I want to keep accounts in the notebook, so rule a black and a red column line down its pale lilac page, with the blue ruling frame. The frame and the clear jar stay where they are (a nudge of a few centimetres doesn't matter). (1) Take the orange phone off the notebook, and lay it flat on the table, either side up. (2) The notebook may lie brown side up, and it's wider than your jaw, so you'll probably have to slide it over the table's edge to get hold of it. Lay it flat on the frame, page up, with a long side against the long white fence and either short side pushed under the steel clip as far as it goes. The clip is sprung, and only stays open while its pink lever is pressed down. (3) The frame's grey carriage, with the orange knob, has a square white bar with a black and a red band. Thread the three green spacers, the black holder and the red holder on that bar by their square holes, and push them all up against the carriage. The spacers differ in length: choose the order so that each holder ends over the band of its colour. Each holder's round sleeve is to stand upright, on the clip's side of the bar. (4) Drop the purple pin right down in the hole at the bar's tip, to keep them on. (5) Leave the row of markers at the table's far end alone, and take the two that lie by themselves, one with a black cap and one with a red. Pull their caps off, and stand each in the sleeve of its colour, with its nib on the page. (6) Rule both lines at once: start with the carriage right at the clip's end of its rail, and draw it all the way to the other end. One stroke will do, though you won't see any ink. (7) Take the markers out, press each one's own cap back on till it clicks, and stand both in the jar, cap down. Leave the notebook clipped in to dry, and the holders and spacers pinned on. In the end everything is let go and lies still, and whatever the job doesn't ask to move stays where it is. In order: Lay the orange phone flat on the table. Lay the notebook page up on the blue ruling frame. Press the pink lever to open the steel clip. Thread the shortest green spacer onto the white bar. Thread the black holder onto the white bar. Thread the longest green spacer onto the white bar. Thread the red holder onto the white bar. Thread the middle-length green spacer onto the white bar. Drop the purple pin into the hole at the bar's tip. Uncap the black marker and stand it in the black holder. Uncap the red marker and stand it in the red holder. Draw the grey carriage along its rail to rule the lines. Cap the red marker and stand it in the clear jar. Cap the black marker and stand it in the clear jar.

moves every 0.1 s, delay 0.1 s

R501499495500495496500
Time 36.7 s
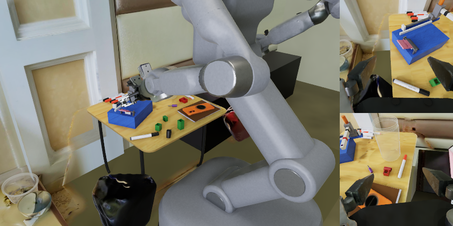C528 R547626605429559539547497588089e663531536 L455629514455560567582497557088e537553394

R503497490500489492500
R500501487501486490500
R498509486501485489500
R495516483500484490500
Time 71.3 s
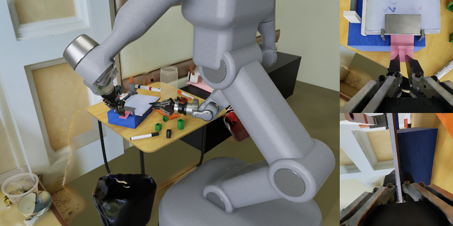C528 R470655565402501522501600502011e598586543 L442656532521588544591499460012e447552419

R499500496
R499500497
R499500497
R499500497
R499500497
R499500498
R499500498
R499500498
R499500498
R499500498
R499500498
R499500498 L500495500
R499500498 L500490500
R499500498500500500525 L500483502
R499500498500500500525 L501479504
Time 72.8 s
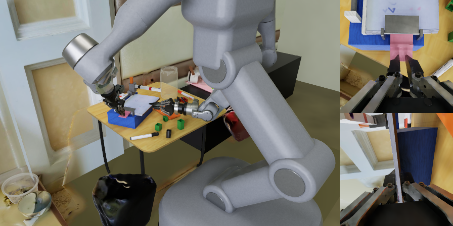C528 R470655564402501522501600502012e599585542 L442655531520588543592499460012e446552418

R513500496500500500521 L501473506
R530503498500501499507 L501469508
R540506497e528492504 L503465512507502498500
R540505497e527492504 L507466511513504495500
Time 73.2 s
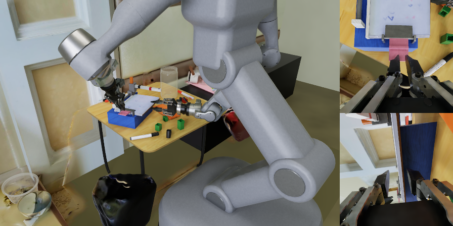C528 R475654562402500522500600501034e603584542 L444646532521587543591498459012e445549416

R528501497507497495500 L513478510515505493528
R518498499512496490500 L518488513515505492528
R510494504515495489500 L523496517516505492540
R508494502515494490500 L523500519516504492534
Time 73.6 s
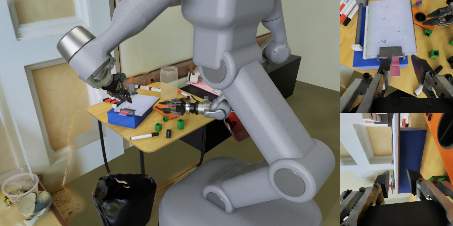C528 R484654559402508517511598516034e614580547 L452639537535572560587498451044e448548413

R508497503515493490500 L522503518516504492540
R508498502515493490500 L519504517516503492531
R507498503515492491500 L513504512516503492519
R506497504515491491500 L509503509516503492507
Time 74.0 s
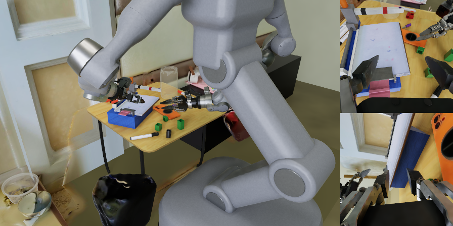C528 R486653558402519509522590538034e621575556 L462641543547552571584500445087e452555415

R506498506516491491500e512486520 L499502505509501496500
R506497505516491491500e510486519 L495500504
R506499505514491492500 L495494505
R506499504514490492500 L497493506
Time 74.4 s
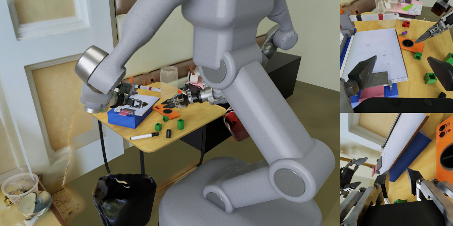C528 R487653557405530502526578557034e624570563 L462644543550545574583500444088e454559418

R506500505515489492500 L497493506
R505499504515489493500 L497493506
R505500506514488493505 L497493505
R505500505513488493505 L497493505
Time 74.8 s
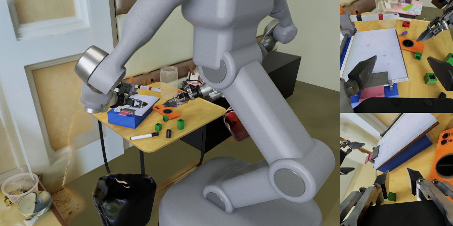C528 R489653556409542493521559578035e625564572 L462643543550545574583500444088e454559418

R505501507514488494500 L498494504
R505501505514487494500 L498495504
R505502505513487494500 L498495504
R503501506513487495500 L498495504
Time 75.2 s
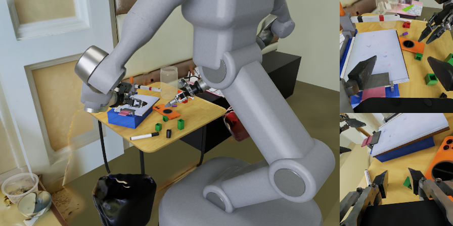C528 R491654555416552485509542590039e624560579 L462643543550545574583501444088e454559418

R503502506513486495500 L498495503
R503503507512485495500 L498495503
R503503507512485495500 L498495503
R503503507512485496500e494495510 L498495504
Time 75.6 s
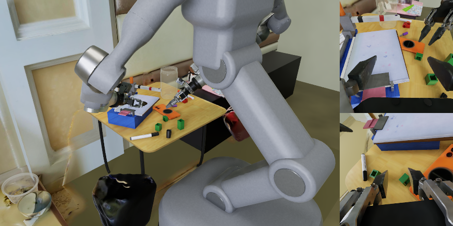C528 R492655555423560477493527596039e622557585 L462643543550545574583501444088e454559418

R502503506511485497500e493496509 L498495504
R502504508511485497500 L499497503
R502504508510484497500 L500497502
R502505508510484497500 L500497502
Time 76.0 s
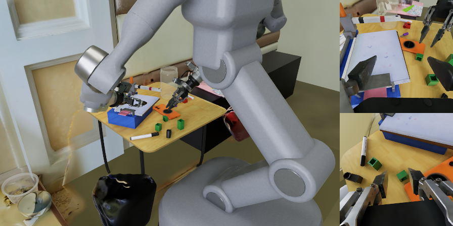C528 R493657554432567470471513595039e618556589 L462643543550545574583501444088e454559418

R502507510510484497500 L499497502
R501507508509484498500 L499498502
R501507508509484498500 L499498502
R501508508509483498500 L499498502
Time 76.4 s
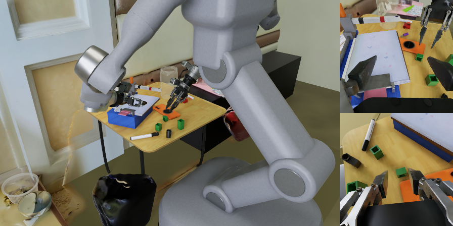C528 R495659554443573463448502585039e612555594 L462642544550545574583501444088e454559418

R499505508505490499500 L499497502
R498502509 L499497502
R502502507 L499498502
R502502506 L499498501
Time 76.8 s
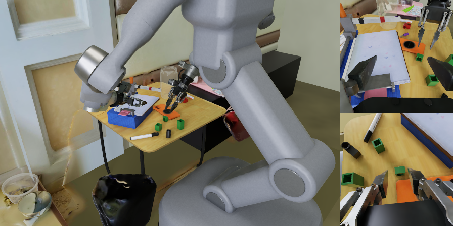C528 R494660554449576460437498578039e607554596 L462642544550545575583501444088e454559418

R501501506 L500498501
R501502506 L500498501
R501502506 L499498501
R501501506 L499498501
R502501506
R502501506
R501501506
R501501506
R501501506
R501501506
R501501506
R502501505
R501501504
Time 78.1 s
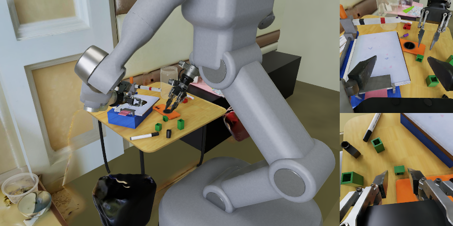C528 R495660555449576461438498578039e607554596 L461642544550544575583501444088e454559418

R500500502
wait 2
R496509499
R492517497500499500500
R492519495
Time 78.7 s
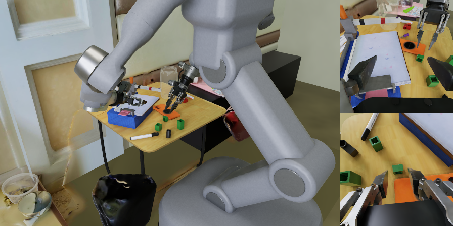C528 R494662555449576461438498578039e606555596 L461642544550544575583501444088e454559418

R495513497
R497511498
R497510498
R498510498
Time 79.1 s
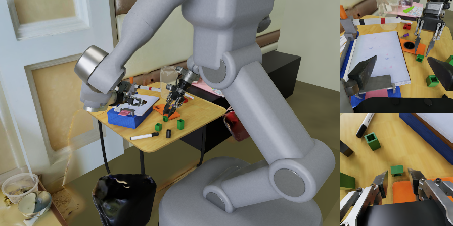C528 R491668554449576460437498578039e602559594 L461642544550544575583501444088e454559418

R498509498
R499509498
R499508497
R499509497
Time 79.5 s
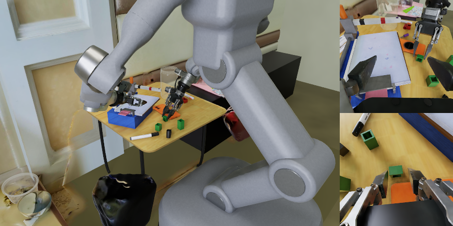C528 R490671554449576460437498578039e600560593 L461642544550544575583501444088e454559418

R500506497
R501503498500499500461
R502502499500499500461
R501501499500500500472
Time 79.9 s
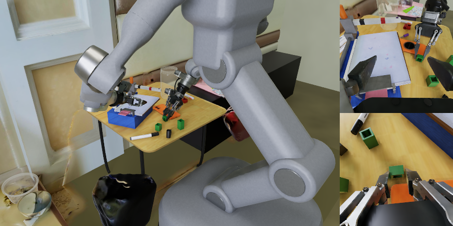C528 R490672553449576460437498577026e600561593 L461642544550544575583501444088e454559418

R501501500500500500477
R501501500500500500477
R501501499500500500477
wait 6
R505487502
R509473505
R505466508501506499490
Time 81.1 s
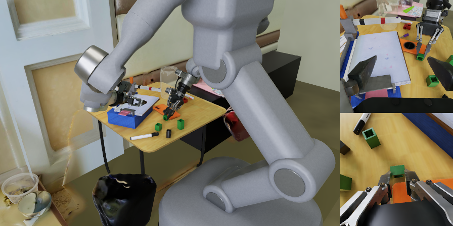C528 R493668554450577460437499577023e603559593 L461642544550544575583501444088e454559418

R499466510501513498490
R499471507501516498490
R501476509501517498490
R502479512500517498490
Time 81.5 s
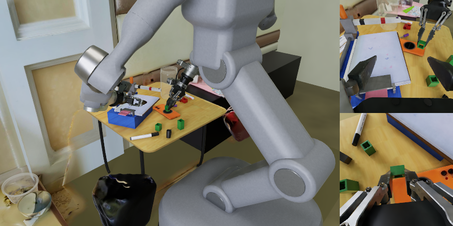C528 R493658559445580474456499590024e611555594 L461642544550544575583501444088e454559418

R501480515501518499490
R501482518501518499490
R501483516500518500490
R500484520501518501490
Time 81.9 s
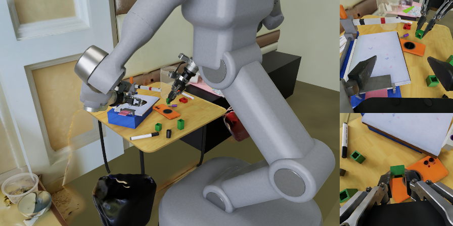C528 R493651566442581490481498598024e618554591 L461642544550544575583501444088e454559418

R500486518500518501490
R499488517500518501490
R497490515500516502490
R496493508500510502490e500501499
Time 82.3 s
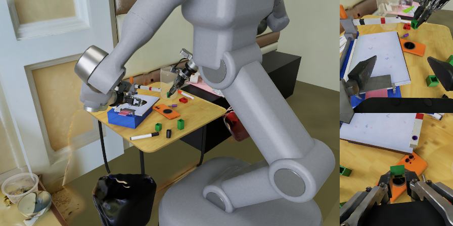C528 R493648573441580505504497600024e621556587 L461642544550544575583501444088e454559418

R496494507500510502490e497501501
R495494509501511502490
R494494506500510503490
R495496502499506502490
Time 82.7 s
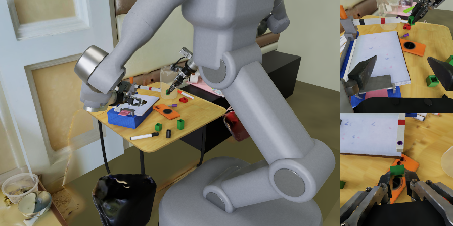C528 R492646577441579515520496598024e621557585 L461642544550544575583501444088e454559418

R494497503499507502490e495503501
R492496505500509503490e493505499
R491496504501509503490
R493498503500508502490
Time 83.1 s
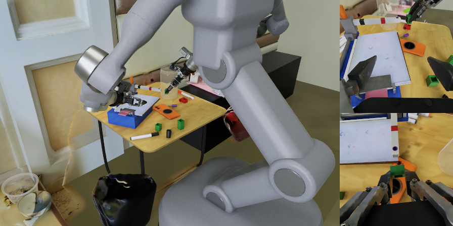C528 R490645579440577522531497595024e620560583 L461642544550544575583501444088e454559418

R496500501499505501490
R498499502
Re499498503
hold
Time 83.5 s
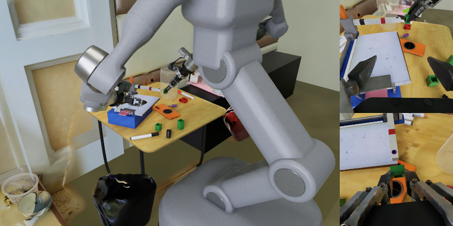C528 R489645579441577525537498593024e619562581 L461642544550544575583501444088e454559418

R499499502
R499498502
R499499502
R499499502
R498498501
R499498501
R499499501
R498499501
R498498501
R495498501
R492497501500499500490
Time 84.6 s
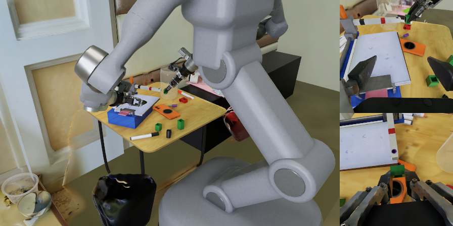C528 R489645579441577525537498593024e619562582 L461642544550544575583501444088e454559418

R494498501
R494498503
R494499503e492497509
R493499503e491497510
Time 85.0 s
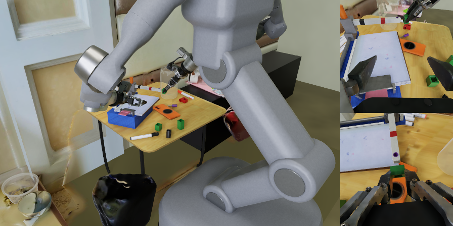C528 R487645579441577524536499593024e617562583 L461642544550544575583501444088e454559418

R493498505
R496499504
R497499503
R498499501
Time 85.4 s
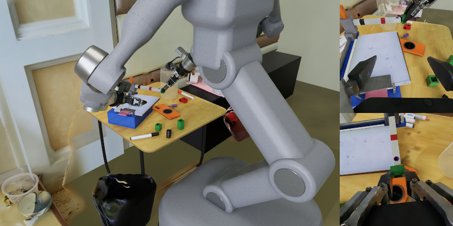C528 R486645580441577524536498593024e615562585 L461642544550544575583501444088e454559418

R498499501
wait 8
R498500501
R498500501
R497500501
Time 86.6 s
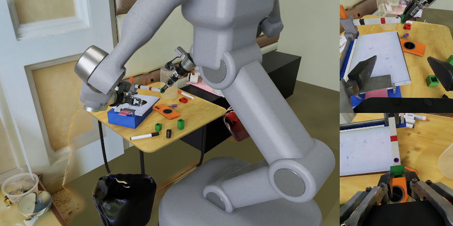C528 R485645581441577524536498593024e614562585 L461642544550544575583501444088e454559418

R497500501e495497507
R496500502e493496508
R495499503
R495500503
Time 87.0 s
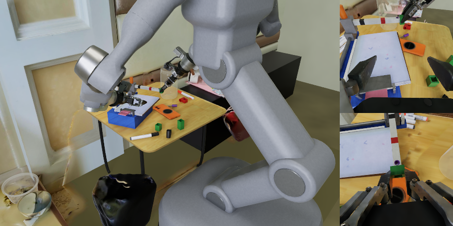C528 R483645581441577524536498593024e613561586 L461642544550544575583501444088e454559418

R497500501
hold
hold
hold
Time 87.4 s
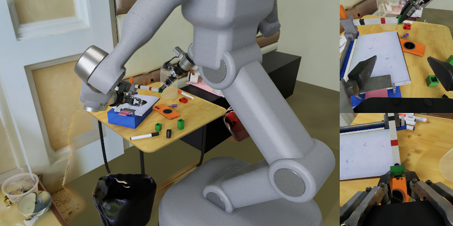C528 R482645581441577524536498593024e612562587 L461642544550544575583501444088e453558417

R490500504 L500494493503503505500
R479500508 L499487486506505510500
R483499507500500501515 L500489481507507513500
R494499504500500501515 L504493480508508514500
R505491499500500500514e503491508 L506497478509508513500
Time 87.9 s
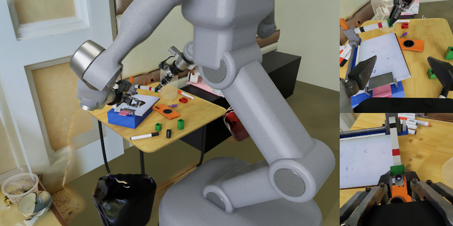C528 R477645583440577524536499593028e608563587 L461638538549545575577519439088e453554413

R511482498501500500505e508487511 L506500475508507513500
R511475495 L507503474508507513500
R512476493 L508503474508508513500
R513484481497497496500 L508504475508507513500
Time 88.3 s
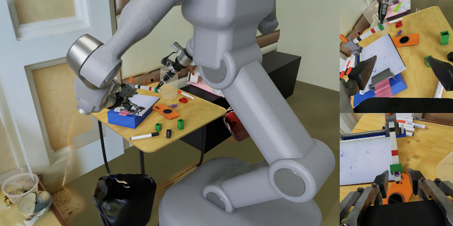C528 R482637582440576525536498593037e610559590 L463639527548545575561544434088e454548406

R513489470495494492500 L507504477508506512500e507492486
R506491476496495494500e491491513 L506503484505504507500e496488494
R502496477497496496500e487493513 L504503487504504506500
R505503472497495495500 L505504486505506509500
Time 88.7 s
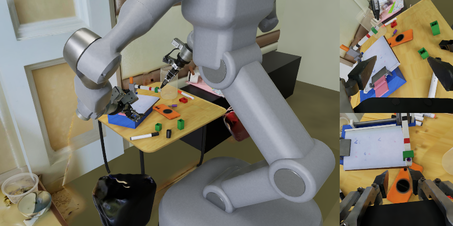C528 R486635572447583516530500595037e610557592 L464640521546545577550558436088e452543403

R506506465496495494500 L507505484505507509500
R505507465496496495510 L507505487505506508500
R505509464496495495510e481500507 L505505488505505509500
R507510464496495495507e479497510 L503505489505505509500
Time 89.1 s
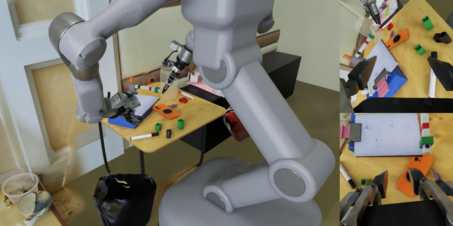C528 R489639558454589507524504597045e605559593 L466641515547545576535569437088e446537405

R505509468497495496508 L502503492505505509500
R505512467497496495507 L500502496505504509500
R506513467497496495505e479505501 L501502496505504509500e496496502
R506514466496496495508e477502504 L501501498503503505500e494495504
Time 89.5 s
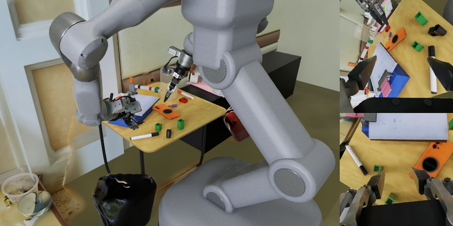C528 R491643544460592501519508598052e597561594 L466642513546546576521578441088e446536404

R505515469497496495506
R504514470497496495505
R506516469496495495500e476502501
R506516471496495495500e474498505
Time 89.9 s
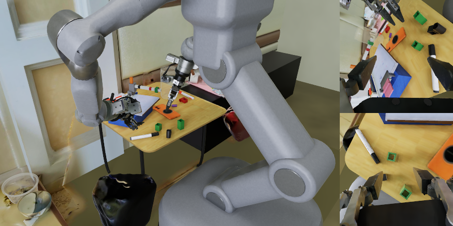C528 R493648533466594494514511598058e590562593 L466642513546546576519578441088e445535405

R504514479497496495500 Le494496505
R502511483497497496500 Le493495506
R502511487497497496500e479494506
R502510490497497496500e475489510
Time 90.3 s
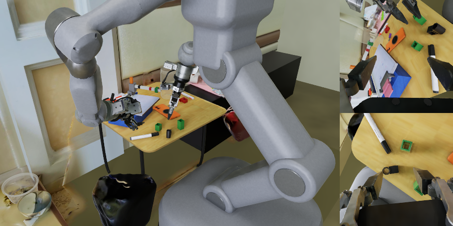C528 R495653524473595487510516598058e582563594 L466643513547546576519578441088e444534406

R499508497499496498500
R500507497499497498500
R501506496499498497500e481490507
R500506495498498498500e477486509 Le494496505
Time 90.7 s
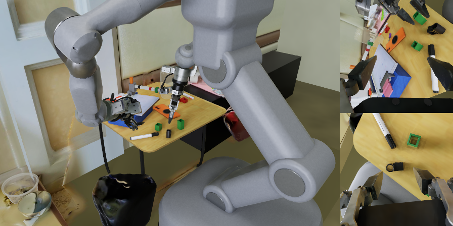C528 R496657520479596482506520598058e575559596 L466643513546546576519578441088e443534406

R498505499499498499500 Le493495506
R501506499499498498500
R501504497e483489505
R500502500e485489506
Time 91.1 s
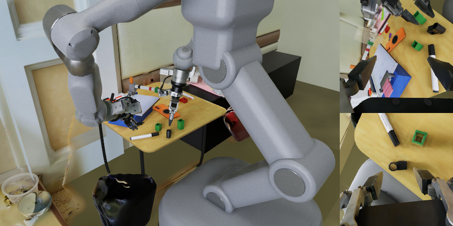C528 R496658519481596479505522597058e569556598 L466643513546546576519578441088e442533407

R499501503
hold
hold
hold
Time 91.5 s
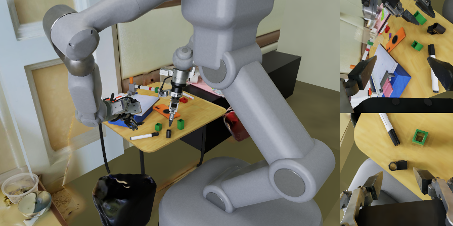C528 R496659519481596480504521598058e566555599 L466643513546546576519578441088e442533407

hold
R498510497500502500500
R497517495
R500519494500502499500
R500514496e488500497
R500512497e487497499
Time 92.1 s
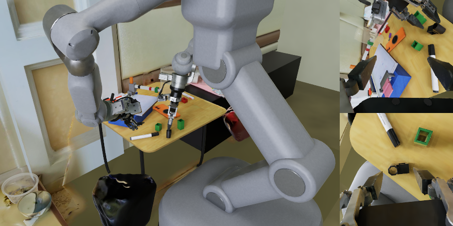C528 R494664518480596481507521598058e564557597 L466643513546546576519578441088e442533407

R499510501
R499509501
R499508500
R500508498
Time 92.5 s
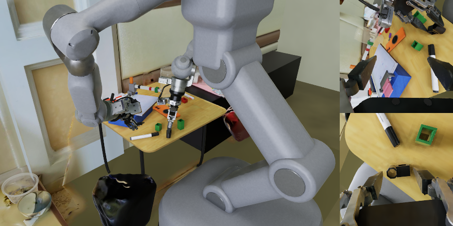C528 R494668517480596481506521598058e561557596 L466643513546546576519578441088e442533407

R500508499e492498499
R500508499e491497499
R499505501
R500502501500500500460
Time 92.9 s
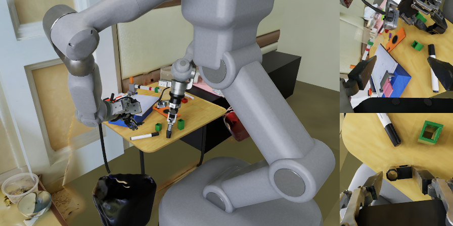C528 R494671517481596481507521598058e559557596 L466643513546546576519578441088e442533407

R500500500500501500460
R500500501500501500460
R500500501500500500460
R500500500500500500460
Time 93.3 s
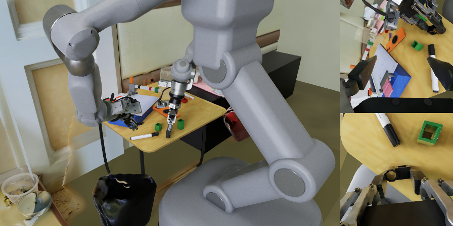C528 R494671517480596481507521597042e559556596 L466643513546546576519578441088e442533407

R501500501500500500460
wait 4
R502485502
R503470503
R499461515502503500490
